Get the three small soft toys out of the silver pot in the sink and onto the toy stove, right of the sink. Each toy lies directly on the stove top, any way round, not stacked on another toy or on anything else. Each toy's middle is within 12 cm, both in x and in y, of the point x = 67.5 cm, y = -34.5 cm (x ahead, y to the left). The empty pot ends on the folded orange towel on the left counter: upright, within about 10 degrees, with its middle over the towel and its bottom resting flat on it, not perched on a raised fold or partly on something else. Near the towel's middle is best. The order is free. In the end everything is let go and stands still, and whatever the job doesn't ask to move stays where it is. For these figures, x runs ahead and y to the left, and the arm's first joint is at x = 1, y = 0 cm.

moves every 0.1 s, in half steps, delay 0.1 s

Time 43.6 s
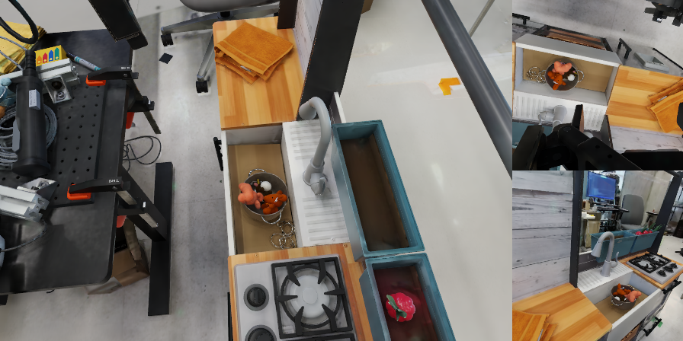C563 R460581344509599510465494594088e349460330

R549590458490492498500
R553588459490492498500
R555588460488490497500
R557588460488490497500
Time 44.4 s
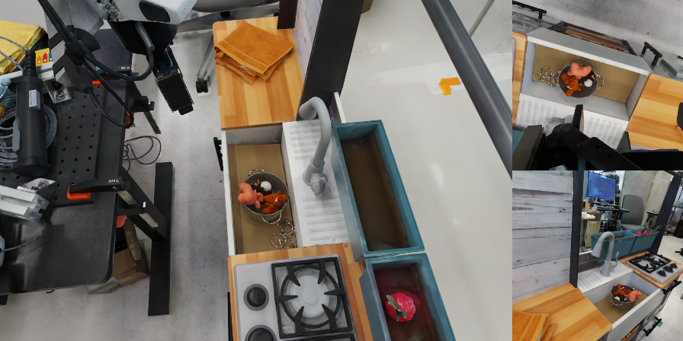C563 R470607337510599501460503592088e377465334

R556592464490492498500
R555592466492492498500
R557594466494494499500
R557596468497494497500
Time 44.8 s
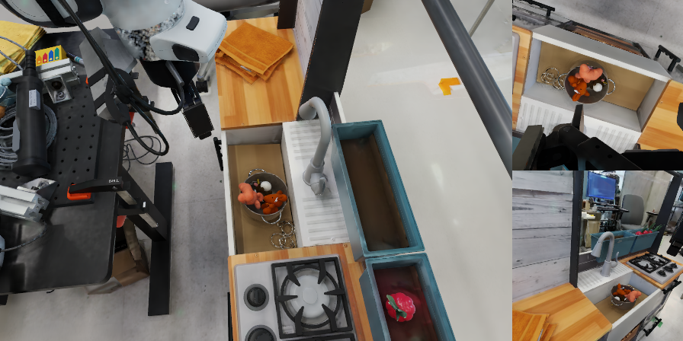C563 R475621334510599498458506590088e391472336

R556596470
R553598476
R552598480
R551592483
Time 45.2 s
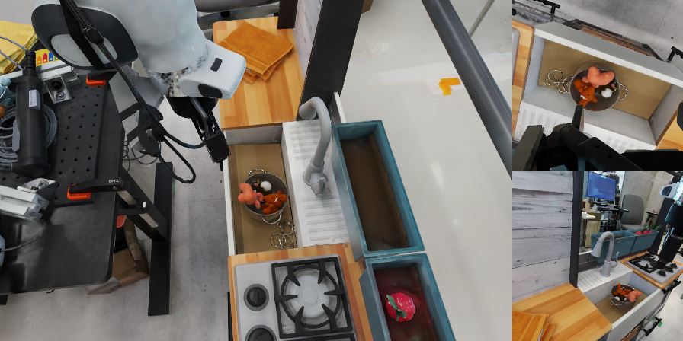C563 R481634330510599496457508590088e403482336

R544570488
R539560491
R536550494
R532544493
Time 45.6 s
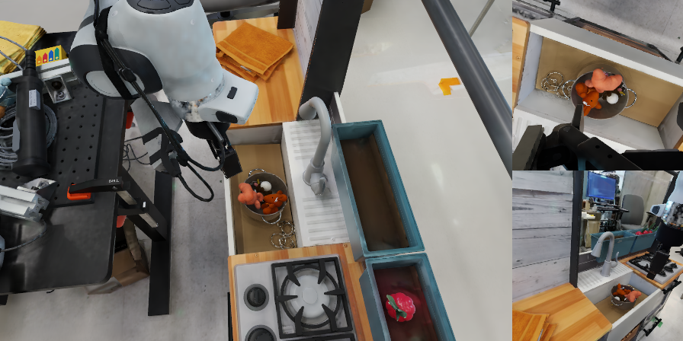C563 R484645328510599496456508590088e412490335

R530540495
R526534494
R524528493
R522524495
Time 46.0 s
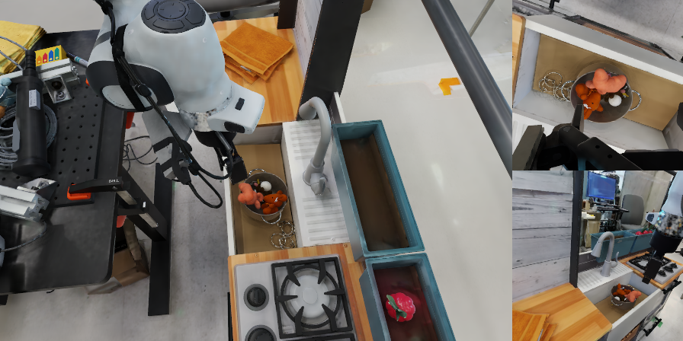C563 R487651328510599496456508589088e415495335

R520522494
R520520494
R520520494
R517514496
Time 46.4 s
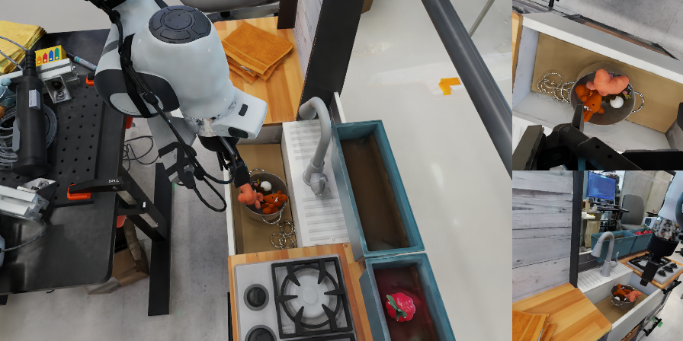C563 R488654328510599496456508589088e417498335

R515508495
R513504497
R511502496
R511500496
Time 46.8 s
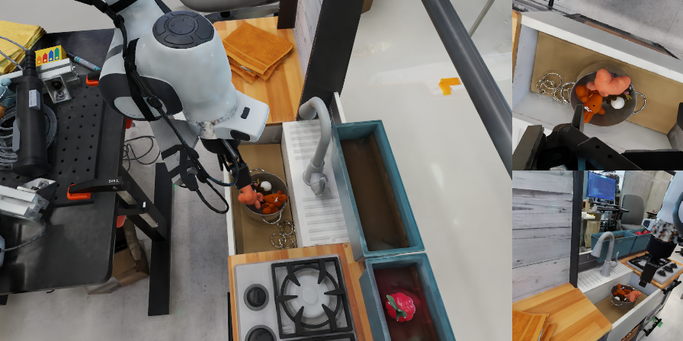C563 R488656328510599496456508589088e418500335

R509500496
R507502498
hold
hold
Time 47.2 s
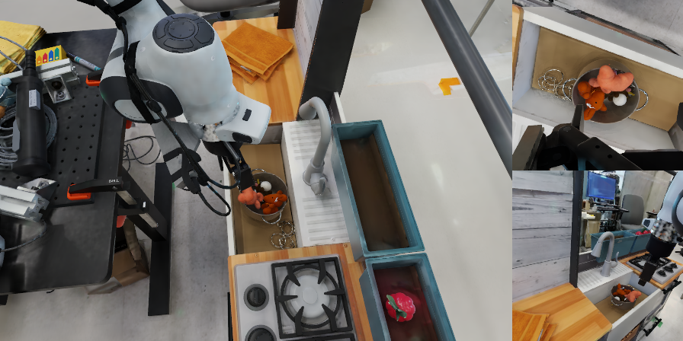C563 R490656327511599497456508589088e418500334

hold
hold
hold
hold
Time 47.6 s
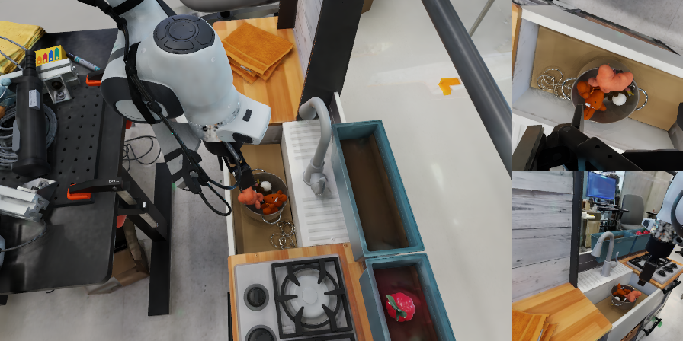C563 R490656328511599497456508589088e419500334

hold
R505522497498500500476
R512546495499502498476
R518570494499502496479
R520586493499502494489
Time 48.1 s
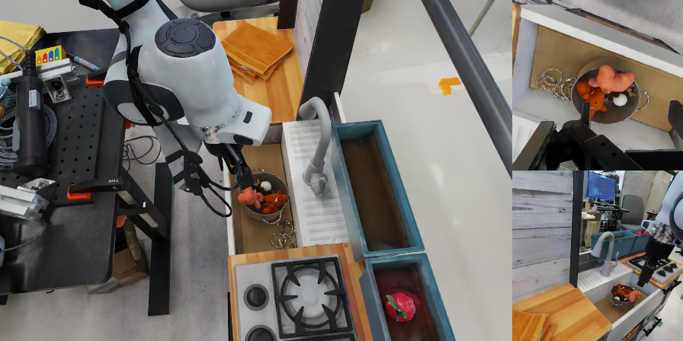C563 R490658327512599497456508589071e420503334

R522594493
R524596493
R522584495
R521574497
